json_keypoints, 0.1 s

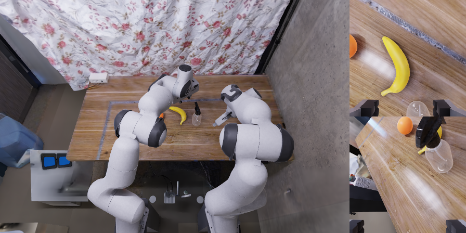R 456 -255 207, -12 60 -79, 67 -54 -51, 78. L 644 -63 183, 0 -1 -100, 53 -85 0, 54. Camera -154 -18 1248, 53 2 -85, -1 -100 -2
{"right": {"points": [470.5, -326.9, 301.6, 423.0, -228.7, 231.7, 488.2, -281.8, 181.4]}, "left": {"points": [644.1, -61.9, 303.4, 663.5, -93.8, 183.6, 624.2, -31.5, 183.3]}}

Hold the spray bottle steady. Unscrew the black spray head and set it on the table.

{"right": {"points": [490.7, -338.2, 272.6, 442.3, -235.9, 209.4, 515.7, -278.5, 160.3]}, "left": {"points": [637.3, -68.4, 335.3, 655.4, -101.1, 215.2, 618.5, -35.1, 215.5]}}
